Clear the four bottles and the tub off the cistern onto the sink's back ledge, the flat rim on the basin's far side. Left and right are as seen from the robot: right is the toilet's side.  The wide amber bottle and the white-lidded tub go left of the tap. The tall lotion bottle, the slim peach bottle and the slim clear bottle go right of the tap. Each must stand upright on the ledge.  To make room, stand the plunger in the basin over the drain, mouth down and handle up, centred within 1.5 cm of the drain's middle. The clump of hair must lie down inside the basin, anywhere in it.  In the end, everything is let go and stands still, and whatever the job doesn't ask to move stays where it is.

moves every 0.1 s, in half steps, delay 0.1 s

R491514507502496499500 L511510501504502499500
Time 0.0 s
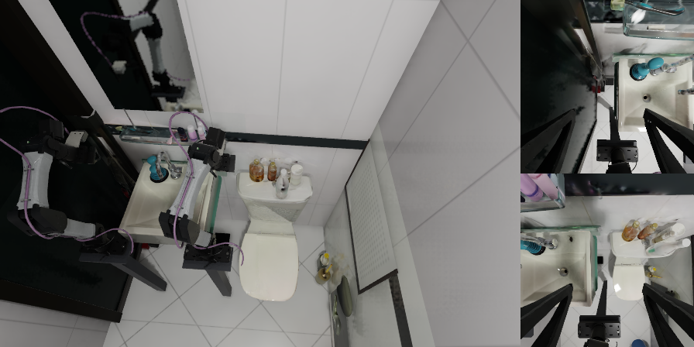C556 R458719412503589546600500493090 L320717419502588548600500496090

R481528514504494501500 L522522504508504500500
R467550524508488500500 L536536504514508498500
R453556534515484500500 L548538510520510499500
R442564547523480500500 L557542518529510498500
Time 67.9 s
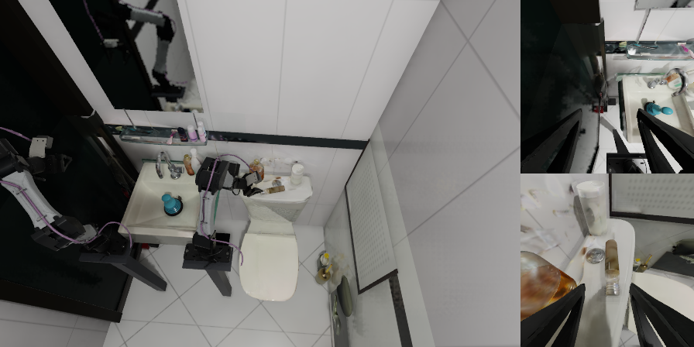C556 R500798433582554520522503402057 L307700405505567574600499494072

R497512488494500502500
R498504494
hold
hold
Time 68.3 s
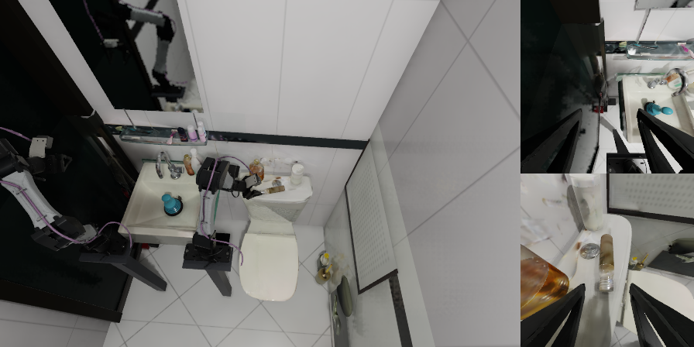C556 R499800431582555518521500402057 L307700405505567574600499494072

hold
R523514508
R543526513
R542524517
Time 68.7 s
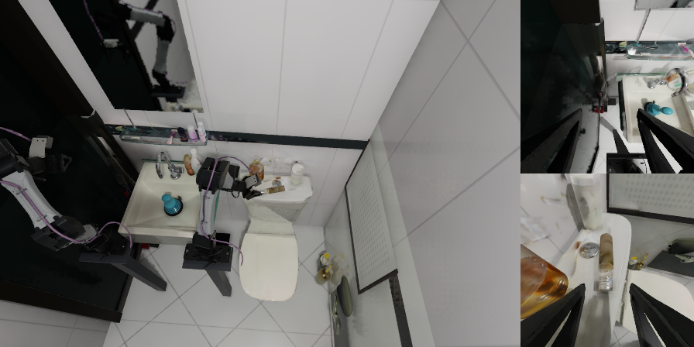C556 R500801431582555517521499402057 L307700405505567574600499494072

R548520524
R542510532506494500500
R541512536508494500500
R529508531507494502500
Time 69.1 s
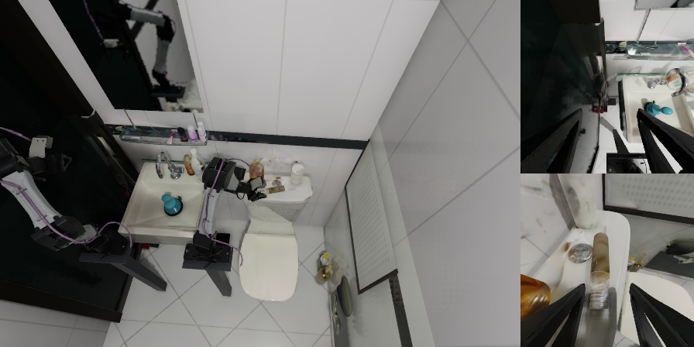C556 R506806431582555514519497402057 L307700405505567574600499494072

R526506528507494502500
R526504526507494502500
R526506526507494502500
R523506525505494503500
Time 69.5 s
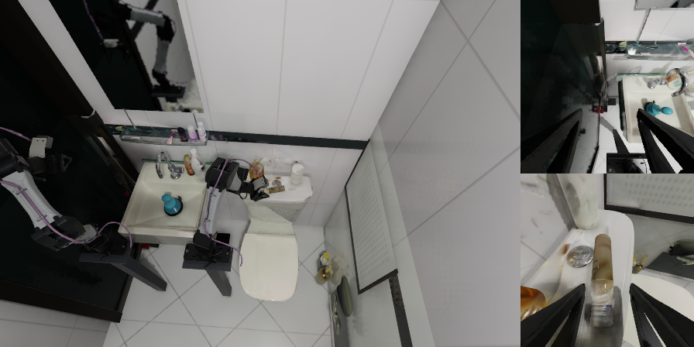C556 R510808432582555515520497402057 L307700405505567574600499494072

R521504523504494501500
R520502526506494500500
R521504523506494500500
R520504521507496502500
